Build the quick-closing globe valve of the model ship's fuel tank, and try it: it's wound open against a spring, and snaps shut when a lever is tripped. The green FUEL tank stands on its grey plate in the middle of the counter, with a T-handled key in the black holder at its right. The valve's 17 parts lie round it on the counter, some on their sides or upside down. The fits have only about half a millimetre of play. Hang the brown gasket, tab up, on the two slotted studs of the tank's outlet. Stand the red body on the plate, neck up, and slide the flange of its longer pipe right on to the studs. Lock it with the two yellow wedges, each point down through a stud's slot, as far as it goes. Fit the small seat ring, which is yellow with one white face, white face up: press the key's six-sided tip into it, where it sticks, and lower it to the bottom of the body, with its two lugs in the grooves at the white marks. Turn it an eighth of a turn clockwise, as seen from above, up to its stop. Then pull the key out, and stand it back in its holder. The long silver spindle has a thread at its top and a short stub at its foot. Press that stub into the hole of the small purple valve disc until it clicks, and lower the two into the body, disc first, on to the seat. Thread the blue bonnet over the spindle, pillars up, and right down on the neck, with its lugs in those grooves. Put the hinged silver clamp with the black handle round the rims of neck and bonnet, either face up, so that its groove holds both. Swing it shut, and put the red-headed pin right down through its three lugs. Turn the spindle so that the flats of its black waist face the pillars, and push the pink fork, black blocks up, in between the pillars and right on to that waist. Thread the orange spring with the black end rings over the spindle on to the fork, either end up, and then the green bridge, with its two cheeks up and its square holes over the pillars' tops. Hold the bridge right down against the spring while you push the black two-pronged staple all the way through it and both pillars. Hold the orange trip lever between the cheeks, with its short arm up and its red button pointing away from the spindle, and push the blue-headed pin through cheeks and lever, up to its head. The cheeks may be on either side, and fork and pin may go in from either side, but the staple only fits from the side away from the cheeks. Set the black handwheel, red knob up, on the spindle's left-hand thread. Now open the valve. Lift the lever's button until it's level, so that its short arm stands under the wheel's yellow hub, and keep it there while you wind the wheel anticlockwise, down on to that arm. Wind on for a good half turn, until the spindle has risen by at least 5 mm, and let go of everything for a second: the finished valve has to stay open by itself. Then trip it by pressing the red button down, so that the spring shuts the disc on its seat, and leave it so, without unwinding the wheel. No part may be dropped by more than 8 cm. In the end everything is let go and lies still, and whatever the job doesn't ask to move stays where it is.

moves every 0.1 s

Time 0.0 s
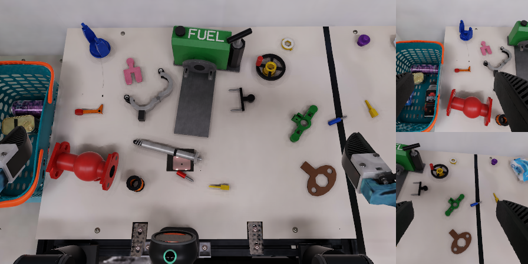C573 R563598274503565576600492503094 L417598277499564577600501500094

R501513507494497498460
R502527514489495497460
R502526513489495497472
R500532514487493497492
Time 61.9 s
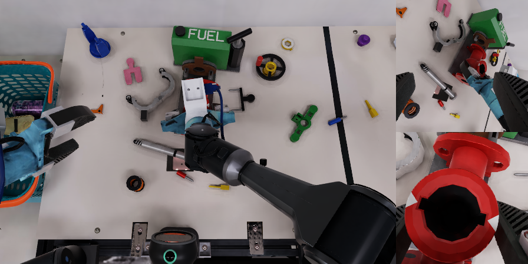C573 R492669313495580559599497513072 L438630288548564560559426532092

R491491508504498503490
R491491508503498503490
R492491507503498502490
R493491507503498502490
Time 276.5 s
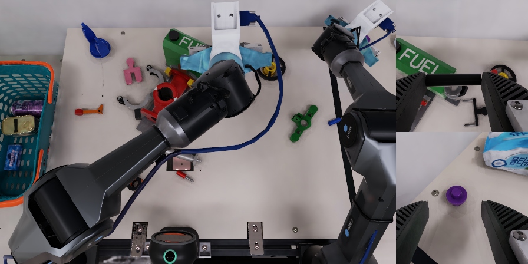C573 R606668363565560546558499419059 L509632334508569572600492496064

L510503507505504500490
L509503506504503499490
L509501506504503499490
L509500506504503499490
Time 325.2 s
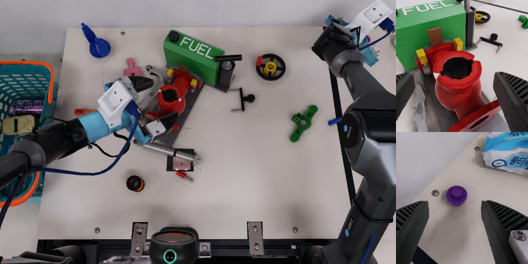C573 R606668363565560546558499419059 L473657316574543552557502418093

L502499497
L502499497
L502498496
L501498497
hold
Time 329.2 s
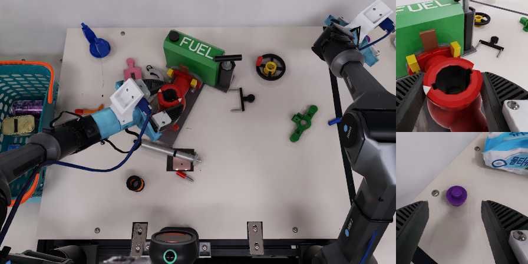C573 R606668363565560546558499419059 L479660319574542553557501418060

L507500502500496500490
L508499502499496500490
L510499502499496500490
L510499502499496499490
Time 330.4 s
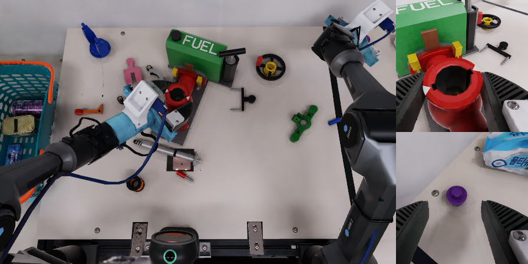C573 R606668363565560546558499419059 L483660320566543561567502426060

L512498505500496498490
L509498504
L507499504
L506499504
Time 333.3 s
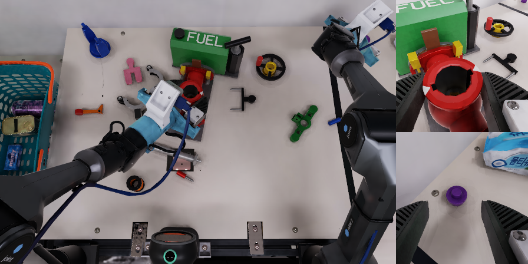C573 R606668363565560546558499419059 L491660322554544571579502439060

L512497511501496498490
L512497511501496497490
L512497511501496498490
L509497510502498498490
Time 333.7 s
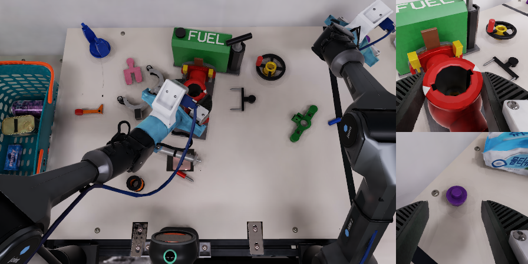C573 R606668363565560546558499419059 L493660323551544573581502442060

L507497509502499498490
L506498508502500497490
L506497508502500498490
L506497508502500498490
L506497508502500498490
L506497508502500498490
L506497508502500498490
L506497508502500498490
L506497508502500498490
L506497508502500497490
L506497508502500498490
L506497508502500498490
L506497510502499498490
L507497512502498497490
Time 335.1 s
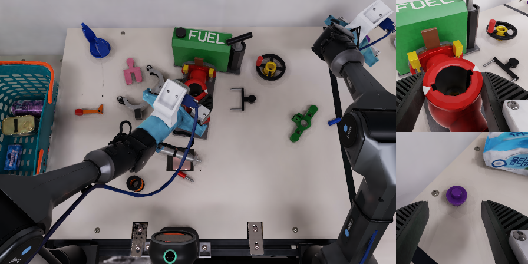C573 R606668363565560546558499419059 L493660323551544574582502442060

L507497514502498498490
L507497515502498498490
L506497513502499498490
L506497511502499498490
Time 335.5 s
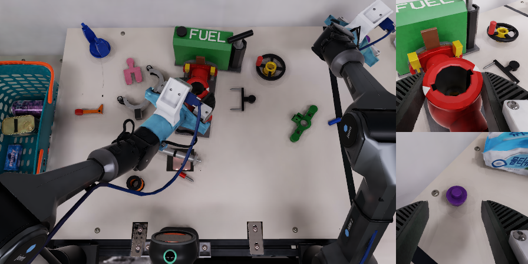C573 R606668363565560546558499419059 L494660324550545574582502443060

L505497510502499498490
L505497510502500498490
L504497510502500498490
L504497510502500498490
L504497510502499498490
L504497510502499498490
L505497510502500498490
L504497510502500498490
L504497510502500498490
L504497510502500498490
L504497510502499498490
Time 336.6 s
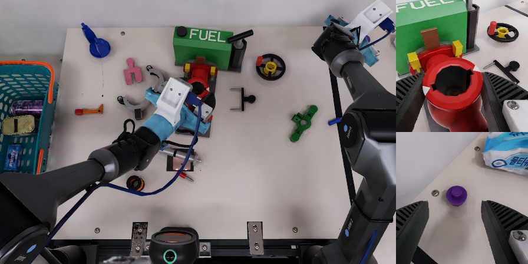C573 R606668363565560546558499419059 L494660324550545574583502444060

L503498507502499498527
L502498504502500498527
L501499501502500498522
L499496499503500498505
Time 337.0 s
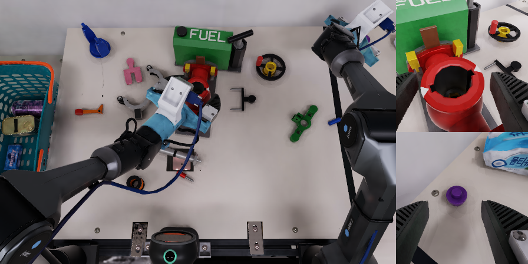C573 R606668363565560546558499419059 L495661325550545575583501444085

L499495500503500498500
L499496500
L499496500
L499496500
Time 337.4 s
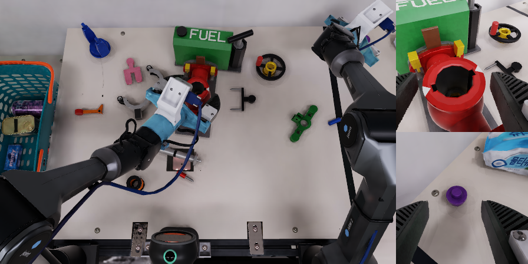C573 R606668363565560546558499419059 L494661325549544575583501445085

L499496500
L500496500
L500497500
L500498500
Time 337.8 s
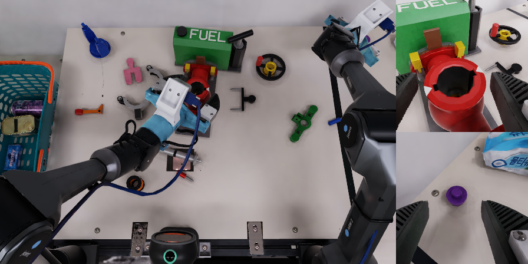C573 R606668363565560546558499419059 L494661325550542576584501445085

hold
hold
hold
L498496496
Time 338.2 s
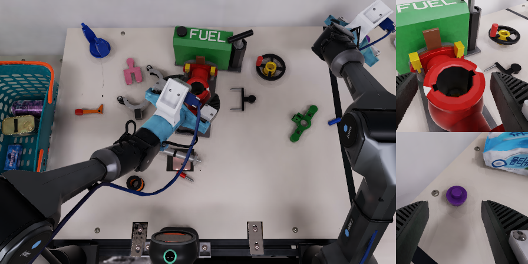C573 R606668364565560546558499419059 L494660325550542576583501445085

L495494492
L493492489
L492491489
L492492489
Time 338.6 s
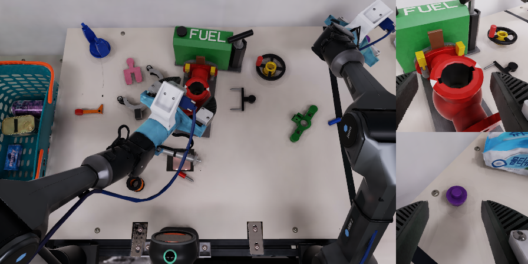C573 R606668363565560546558499419059 L492658322550542576583501445085

L492493489
L493493488
L494493488498500501500
L498492488497501500500
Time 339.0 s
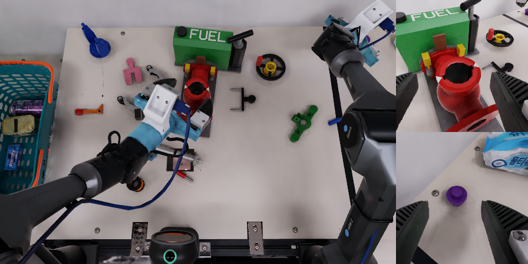C573 R606668363565560546558499419059 L490654319551540576583500445085

L500493488496501499500
L503493489496502499500
L504493490496502498500
L506492491496503498500
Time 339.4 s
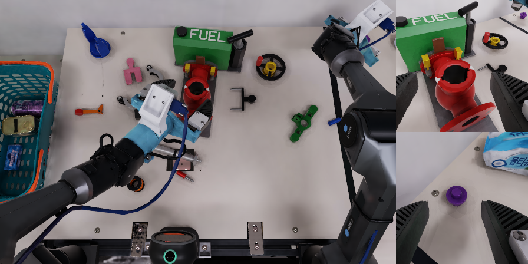C573 R606668363565560546558499419059 L490650317552541575583497444085

L508491491496503498500
L507494493496503499500
L505496496498502500500
L504498498
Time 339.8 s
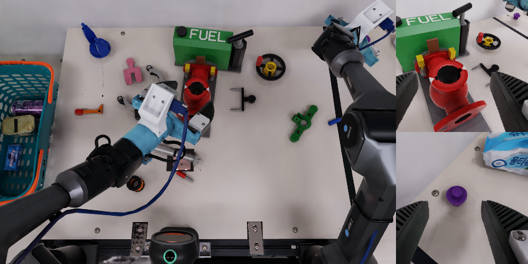C573 R606668363565560546558499419059 L491649315554542573582494443085

L503499500
L503499500
L503499500
L503499499
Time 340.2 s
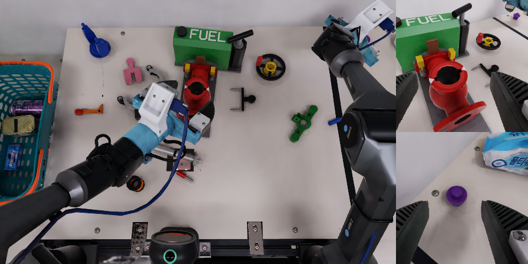C573 R606668363565560546558499419059 L491648315554542572581494442085

L502499499
hold
hold
L502495499499501499460
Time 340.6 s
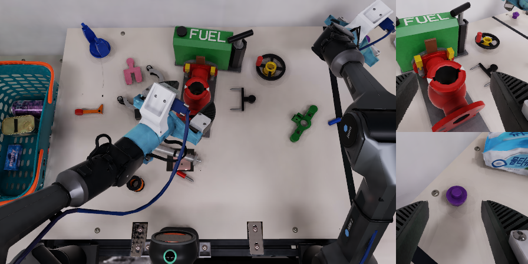C573 R606668363565560546558499419059 L492648315555543572581494442079

L504490497498501498460
L506483495496502497460
L508478494496503496460
L502466497495501497460
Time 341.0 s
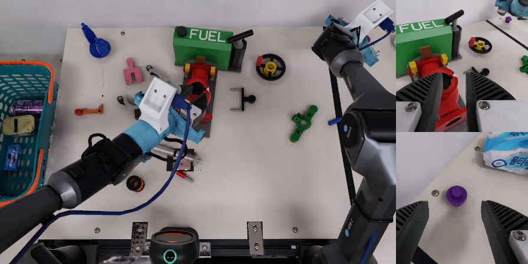C573 R606668363565560546558499419059 L494642313558544569579489440016

L494457500494498498474
L491458505490495501493
L491464509487494503500
L494485517483493507500
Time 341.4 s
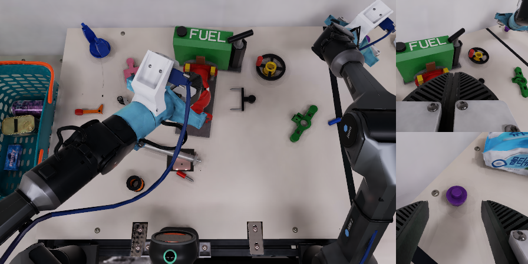C573 R606668363565560546558499419059 L493627315554550568582486445000

L500503522480493509500
L500522530480490511500
L496536534481488513500
L494533526486490510500
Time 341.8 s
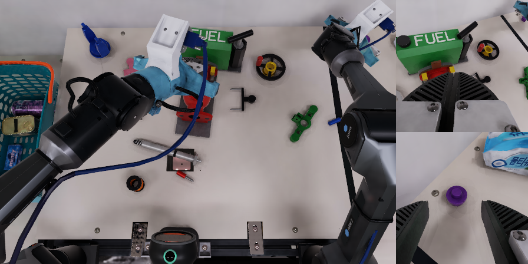C573 R606668363565560546558499419059 L495630324542567561588485456000

L492530524489490509500
L492528524491490509500
L491526523492490508500
L490525521492491507500
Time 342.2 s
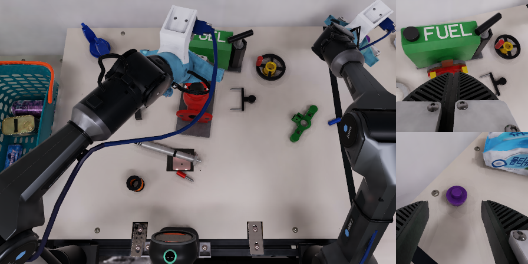C573 R606668363565560546558499419059 L494637331531576558593489465000

L490522517493492506500
L490520515495493506500
L490519513495493506500
L490519513496493505500
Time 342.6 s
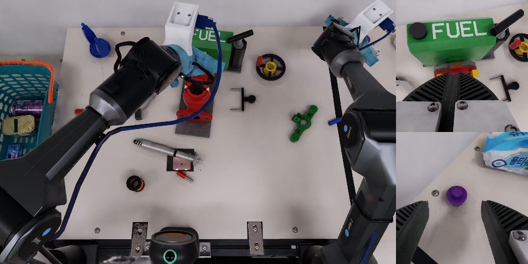C573 R606668363565560546558499419059 L492642335522580556596493472000

L489519512496493505500
L489519512496493505500
L489519512496493505500
L489518511496493505500
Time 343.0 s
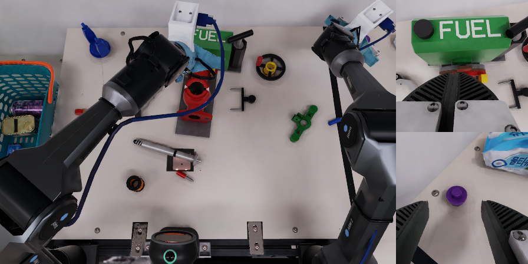C573 R606668363565560546558499419059 L491646338516583554597496478000

L490515508497494503500
L491514507498495503500
L491513506498496503500
L492514506498496503500
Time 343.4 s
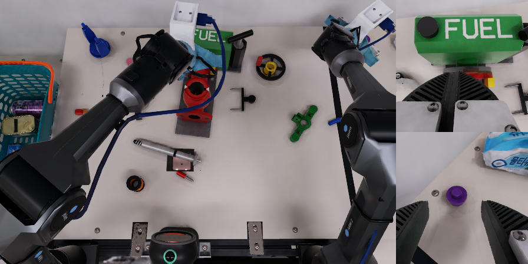C573 R606668363565560546558499419059 L489649340512584553598498482000

L493515505498497502500
L493515504498497501500
L494515503
L495514503
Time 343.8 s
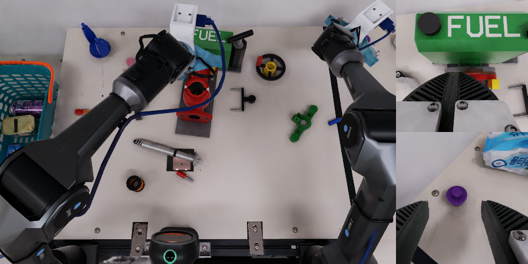C573 R606668364565560546558499419059 L489651340510585552599498483000

L495512503
L496510503
L496509503
L496509503
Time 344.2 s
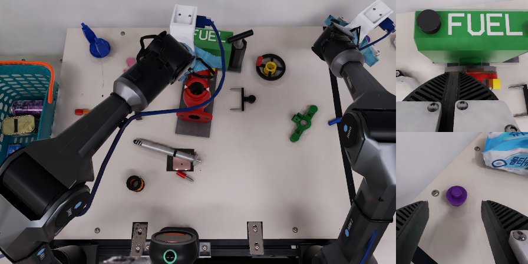C573 R606668363565560546558499419059 L489652340510585552599498484000

L496509503
L496508502
L497505501
L499502501
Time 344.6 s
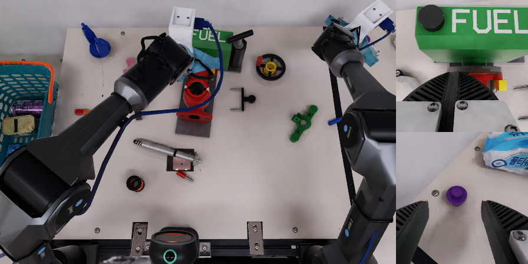C573 R606668363565560546558499419059 L487654341509585552599499485000

hold
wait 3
L501501500501501500500
L502503500
L501506500
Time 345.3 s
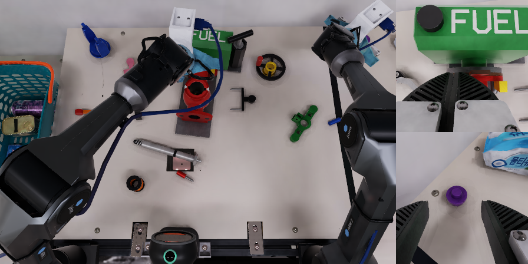C573 R606668363565560546558499419059 L488655341509585553599499484000

L500507499
L500508499
L500508498
L500508498
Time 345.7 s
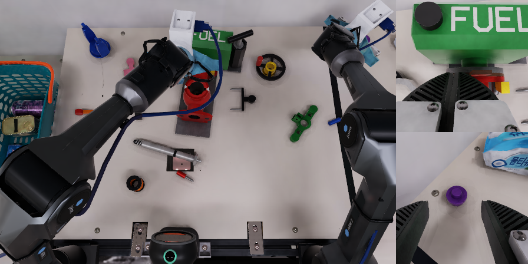C573 R606668363565560546558499419059 L488657341509584553599499484000

L499510498
L499509497
L499508496
L499508496
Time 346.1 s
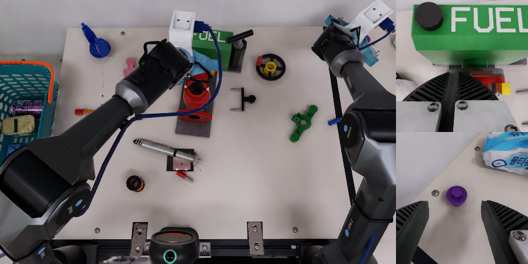C573 R606668363565560546558499419059 L488657342510584554599499484000

L499508497
L499508497
L499508496
L499507497
L499507497
L499507497
L499506497
L499506497
L499505498
L499505498
L499505498
L499505498
L499504498
L499504498
L499504498
L499504498
L498504498
L498503499
L499503498
L499503498
L499503499
L499503498
L499503498
L499503499
L499503499
L499498499
L498493499
L498486500
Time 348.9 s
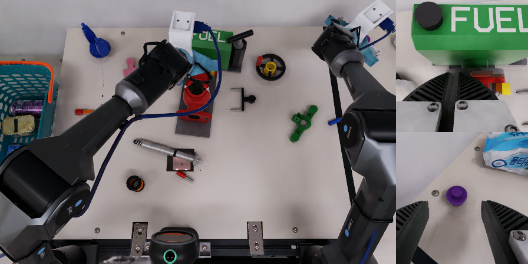C573 R606668364565560546558499419059 L488657342510584554599499484000

L499479501
L499480501
L501480503
L503479505504500498500
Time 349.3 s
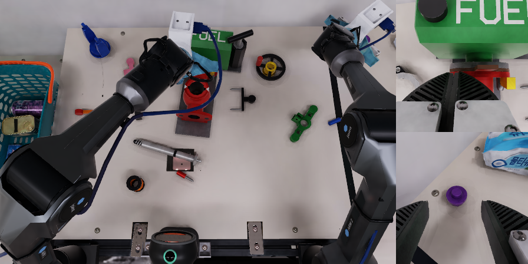C573 R606668364565560546558499419059 L486658340507586550599501485000

L503479506504500498500
L504479506504501498500
L504479505504501498500
L504480505504501498500
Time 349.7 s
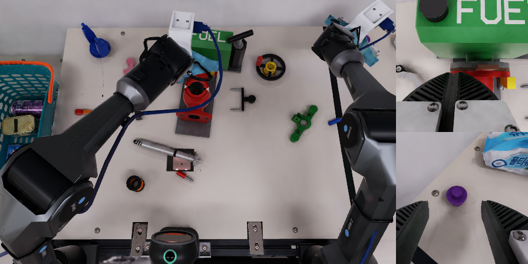C573 R606668364565560546558499419059 L486657340506587550599501486000

L504482506504501497500
L504484505504501498500
L502488503503501498500
L502491502503500498500
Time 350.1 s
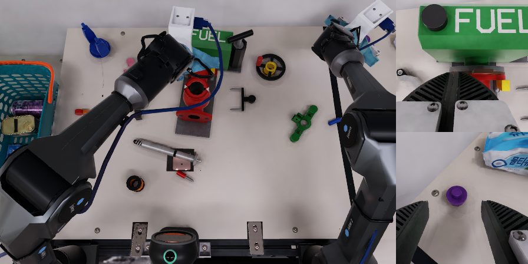C573 R606668364565560546558499419059 L487654341508585551599500485000

L502494502
L501498501
hold
hold
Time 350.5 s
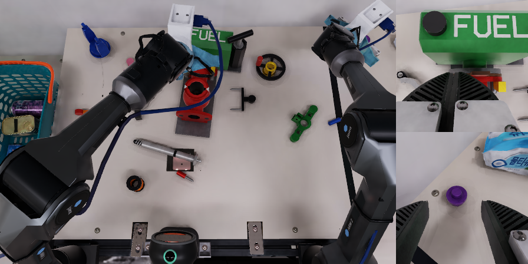C573 R606668364565560546558499419059 L487653341509585553599499485000

hold
hold
hold
hold
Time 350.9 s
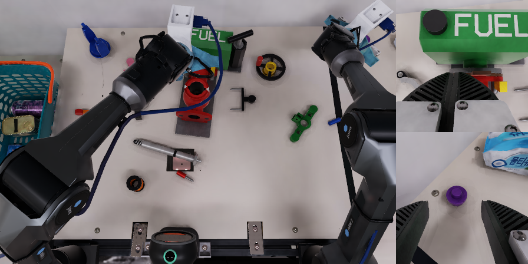C573 R606668364565560546558499419059 L487653341509585553599499485000

hold
hold
L501491496499500500540
L500483491499500500540
L492477482497496499540
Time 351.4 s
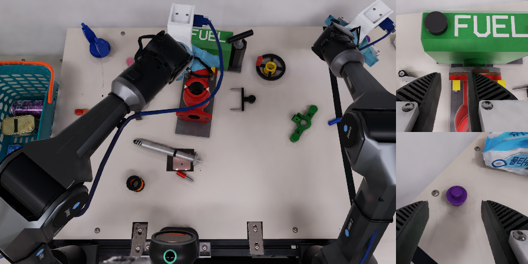C573 R606668364565560546558499419059 L487650340508584553599500485036

L483474474495492497523
L483482476494492497509
L479491472492489496500
L474498468490487496500
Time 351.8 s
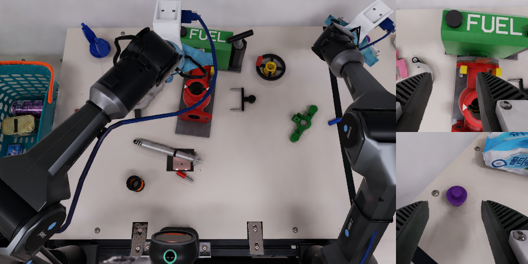C573 R606668364565560546558499419059 L482642333507585551600495493051

L473501469490486496500
L472501468489485495500
L471502466489483494500
L473503469490485495500
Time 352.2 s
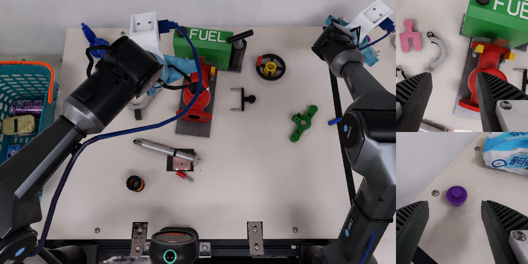C573 R606668364565560546558499419059 L474641323505589545599490509051

L474507467489483494500
L475511465487482493500
L478516464485480492500
L482519465484479491500
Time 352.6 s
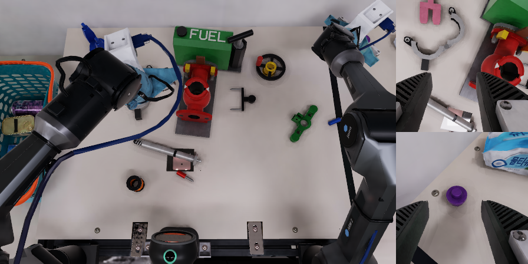C573 R606668364565560546558499419059 L467643313504593536594484529051

L488521468484479491500
L492523470484480490500
L496523473484480490500
L498523474483480490500
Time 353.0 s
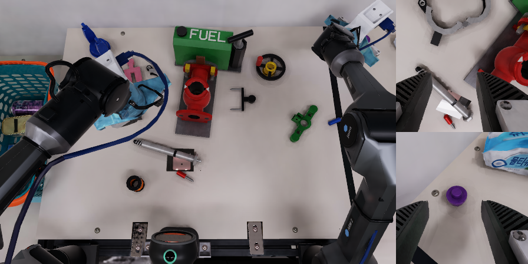C573 R606668364565560546558499419059 L464649305507597524584481551051

L501523477484481490500
L503523479484481490500
L505522480484480490500
L507522483484480489500
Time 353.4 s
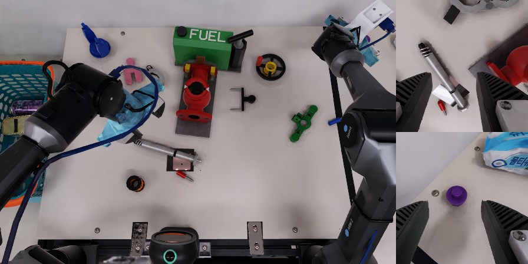C573 R606668364565560546558499419059 L465655298513598512569482570051

L508522485484480490500
L508521486484481491500
L506516489488486493500
L505514490489487494500
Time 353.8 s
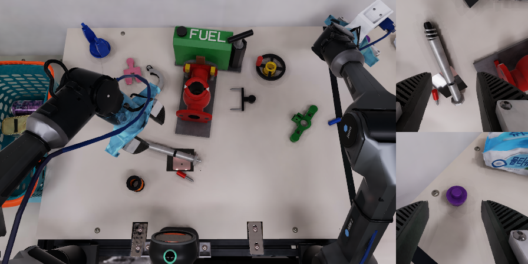C573 R606668364565560546558499419059 L467659294521598503553486584051

L505513491490487494500
L505513492490487495500
L504511493491490496500
L504510493491490496500
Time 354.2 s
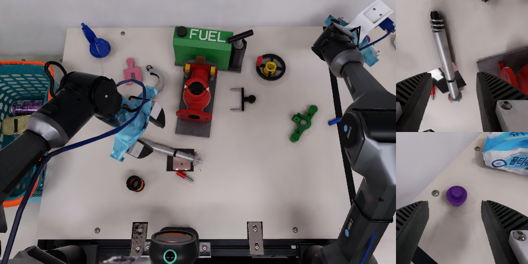C573 R606668364565560546558499419059 L468662293525597499542490590051

L504510493491490496500
L505511492490488495500
L505511493490489496500
L504509495493492497500
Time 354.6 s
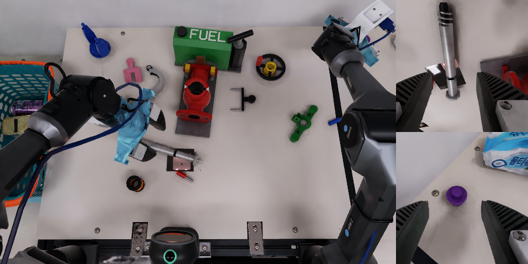C573 R606668364565560546558499419059 L469663291529596495533495594051

L502507496495496498500
L501505497496498498500
L501504497496498499500
L501504497496499499500
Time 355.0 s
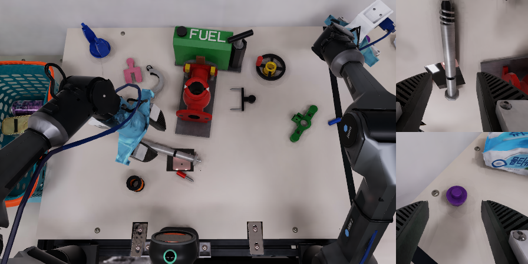C573 R606668364565560546558499419059 L469664291530595495530496595051

L501504497497499499500
L501504497497499499500
L501502498
L500502498
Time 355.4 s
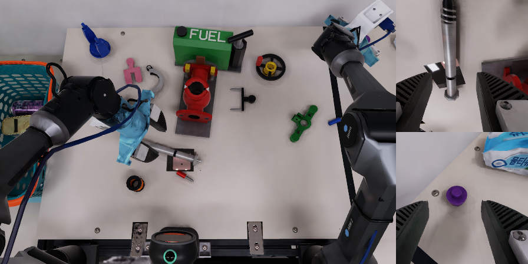C573 R606668364565560546558499419059 L470665291531595494529497596051

hold
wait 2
R506506504500502500494
R511511508500504500494
R510511507500504500500
